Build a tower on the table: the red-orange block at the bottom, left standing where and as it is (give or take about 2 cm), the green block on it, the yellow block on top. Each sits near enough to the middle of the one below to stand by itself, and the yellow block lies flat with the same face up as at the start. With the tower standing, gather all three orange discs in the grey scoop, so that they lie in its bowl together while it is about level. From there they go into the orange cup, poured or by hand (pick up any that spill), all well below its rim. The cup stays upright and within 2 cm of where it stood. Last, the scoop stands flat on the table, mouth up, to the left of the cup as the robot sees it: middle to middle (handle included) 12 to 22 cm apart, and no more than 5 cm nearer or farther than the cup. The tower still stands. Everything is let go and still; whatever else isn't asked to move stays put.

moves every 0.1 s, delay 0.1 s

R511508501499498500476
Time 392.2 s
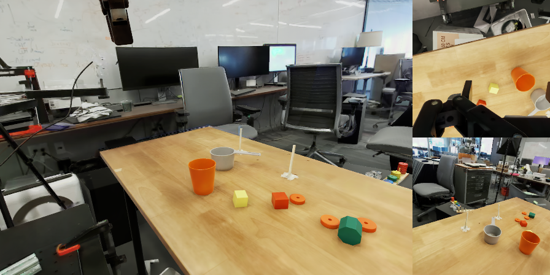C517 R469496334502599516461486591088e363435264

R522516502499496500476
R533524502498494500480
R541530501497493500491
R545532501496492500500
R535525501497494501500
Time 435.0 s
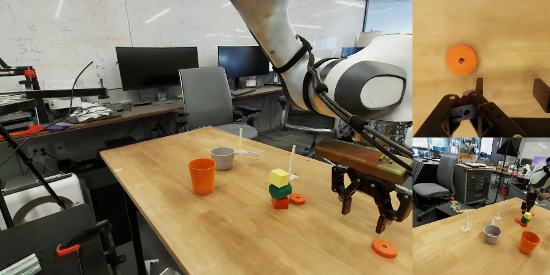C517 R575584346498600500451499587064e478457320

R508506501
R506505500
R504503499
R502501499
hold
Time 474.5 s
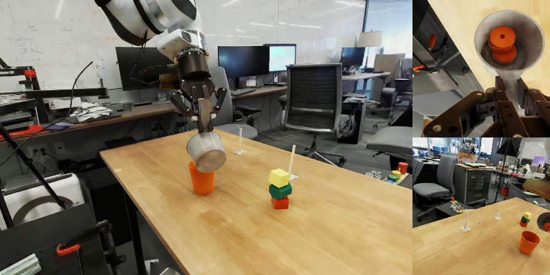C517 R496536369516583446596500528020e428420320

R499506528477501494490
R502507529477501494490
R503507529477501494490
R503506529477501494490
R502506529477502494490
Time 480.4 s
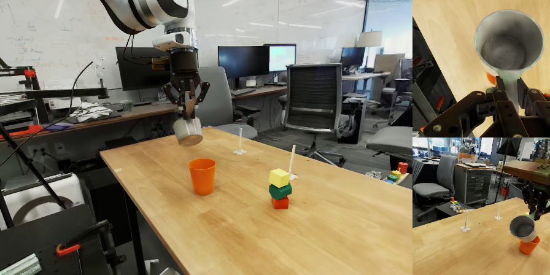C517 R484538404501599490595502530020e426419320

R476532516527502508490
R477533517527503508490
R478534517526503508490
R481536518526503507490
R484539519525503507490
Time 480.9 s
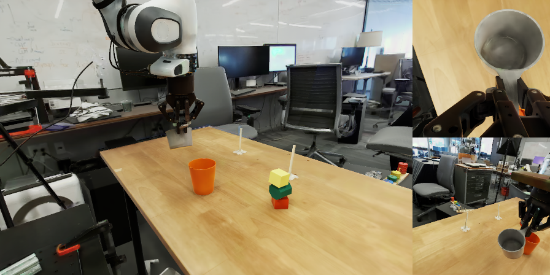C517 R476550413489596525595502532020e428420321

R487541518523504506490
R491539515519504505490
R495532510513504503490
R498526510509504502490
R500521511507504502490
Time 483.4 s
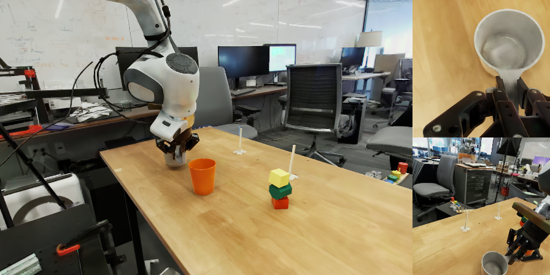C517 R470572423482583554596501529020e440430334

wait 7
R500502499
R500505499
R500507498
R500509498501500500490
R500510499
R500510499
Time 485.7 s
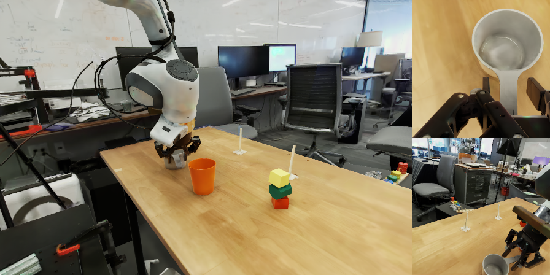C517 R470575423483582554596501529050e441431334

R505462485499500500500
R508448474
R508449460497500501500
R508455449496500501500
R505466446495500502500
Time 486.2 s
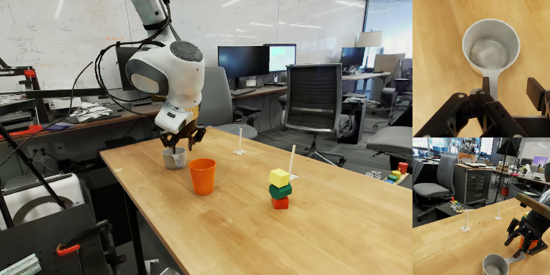C517 R477563418485582554596498530050e437425327

R504475444494500502500
R505481444493501502500
R504484447494501502500
R505487446494501502500
R505488446494501502500
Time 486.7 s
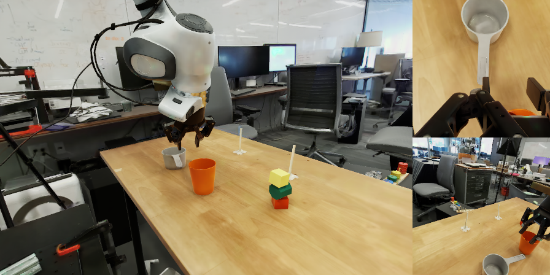C517 R483557402486585550595498530050e432419317

R505489448494501502500
R504490451494501502500
R501491456495501502500
R499492461495501503500
R497493467496501503500
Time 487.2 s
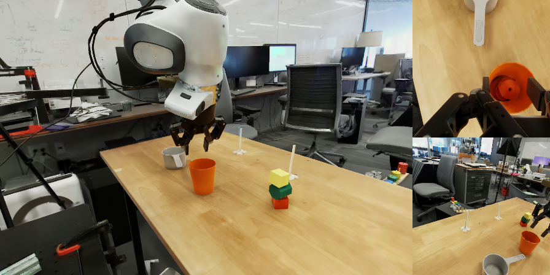C517 R490556387488588546595498530050e430417311

R495494473496501503500
R493495476496501503500
R492495479497501503500
R492495480497501503500
R492495480497501503500
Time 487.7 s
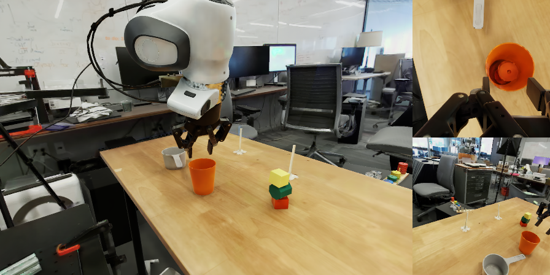C517 R492555382488589544595498530050e429416309

R493495480497501503500
R493495481497501503500
R492495483497501503500
R490495486498501503500
R489496488498501503500
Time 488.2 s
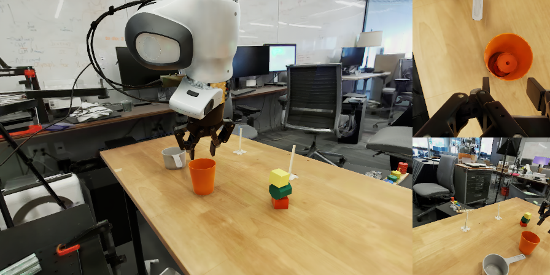C517 R493555379488589543595498530050e428416308

R488496490498501503500
R488496490498501503500
R489496490498501503500
R490495492498501503500
R493496495
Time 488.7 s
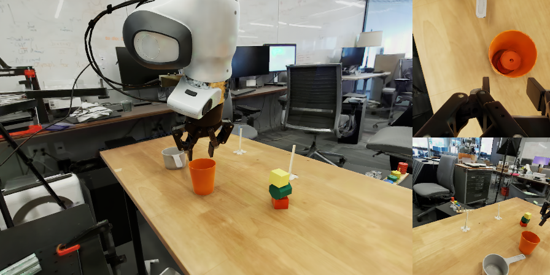C517 R491555376487590542596500530050e427416307

R496497498
R498499500
hold
R501502501
R501502501
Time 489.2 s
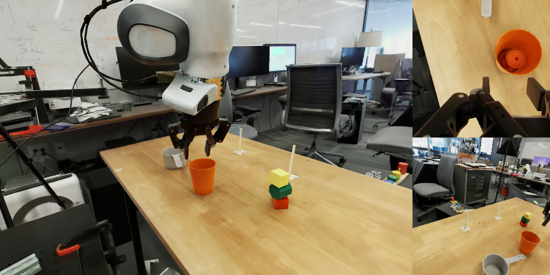C517 R490553376486590542596501529050e425415305

R502502501
R502502501
R502502501
R502502501
R502502501
R502502501
R502502501
R502501501
R502500502
R503500502
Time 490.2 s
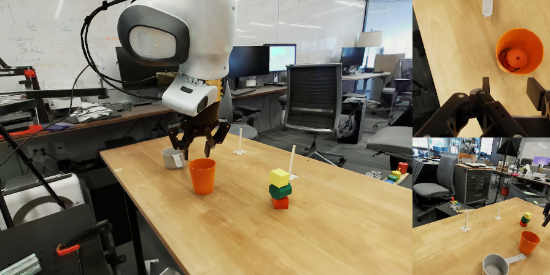C517 R490554376486590541596502529050e426415305

R502500501
hold
hold
hold
hold
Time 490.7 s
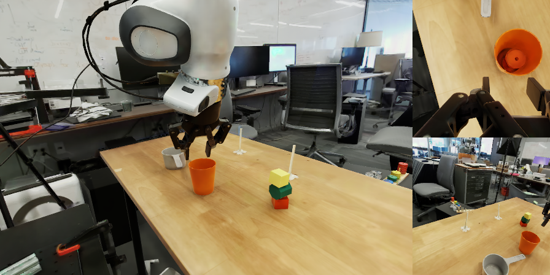C517 R490554376486590542596502529050e426415306

hold
hold
hold
hold
hold
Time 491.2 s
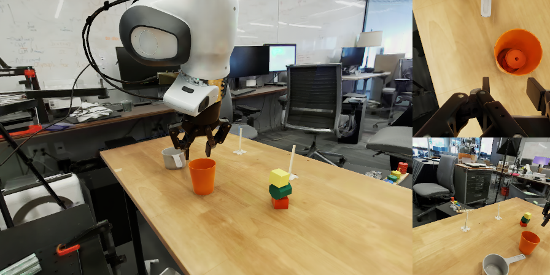C517 R490554376486590542596502529050e426415306

hold
hold
hold
hold
hold
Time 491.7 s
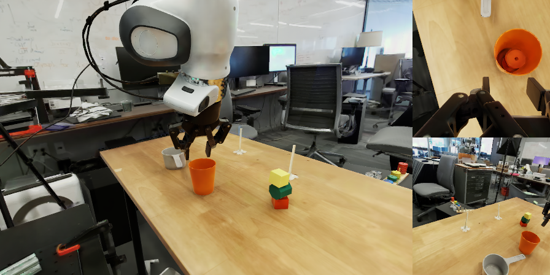C517 R490554376486590541596502529050e426415306

done
